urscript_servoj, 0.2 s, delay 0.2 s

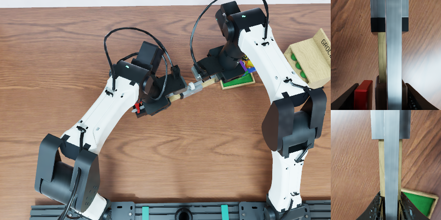R joints 18 126 116 -81 -13 -100, 396 -97 136, -8 20 -98, 90 43 2, 16. L joints -24 100 77 -54 14 41, 323 70 128, 11 -29 -95, -91 -41 2, 36. Camera 22 31 905, 33 3 -94, 0 -100 -4
servoj([0.3063, 2.1938, 2.0309, -1.4189, -0.2279, -1.7432]) # right
rq_move(213) # right
servoj([-0.4186, 1.7537, 1.3373, -0.9347, 0.2427, 0.7208]) # left
rq_move(158) # left

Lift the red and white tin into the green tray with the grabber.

servoj([0.3905, 2.3138, 2.1148, -1.3667, -0.2432, -1.6900]) # right
rq_move(255) # right
servoj([-0.2993, 1.7619, 1.2518, -0.8707, 0.2616, 0.8005]) # left
rq_move(169) # left
